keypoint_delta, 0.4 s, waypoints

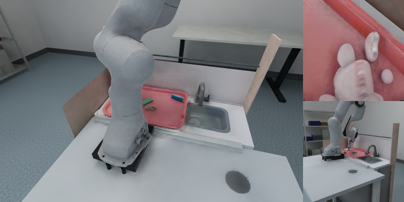R -142 504 747, -25 96 -14, -49 0 87, 75. Camera 541, 0 60 80, 100 0 0

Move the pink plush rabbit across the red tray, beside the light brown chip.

R494508504502500497499499505
